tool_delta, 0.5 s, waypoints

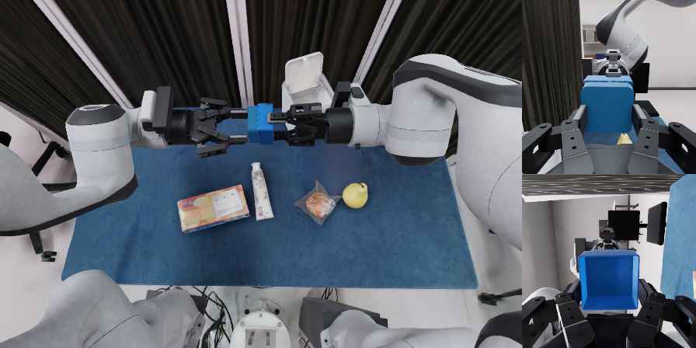R 18 515 306, -100 5 1, 5 100 0, 62. L -53 516 310, 100 2 2, 2 0 -100, 50. Camera 863, -2 93 36, 100 2 0

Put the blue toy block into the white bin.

R563522467448490490460 L467524447495477491490
